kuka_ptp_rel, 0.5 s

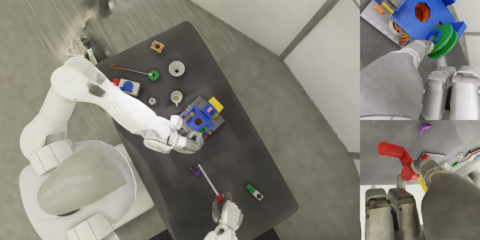R joints 118 -81 -38 99 -81 13 8, 450 -313 185, -1 39 -92, -100 1 1, 18, tips -46 -85 193, -44 -110 193, -23 -77 97, -4 -81 91, 15 -88 82. L joints 131 -18 -36 102 -127 15 0, 497 -34 288, 76 18 -63, 23 -97 0, 14, tips -41 86 194, -40 108 193, -21 75 100, -1 76 94, 18 83 84. Camera 385 -87 1322, 8 14 -99, 87 -50 0

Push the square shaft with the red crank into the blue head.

R: PTP_REL {A1 -5.07, A2 18.55, A3 9.25, A4 -17.99, A5 8.63, A6 3.93, A7 9.56}
R: GRIP(0.0)
L: GRIP(0.0)
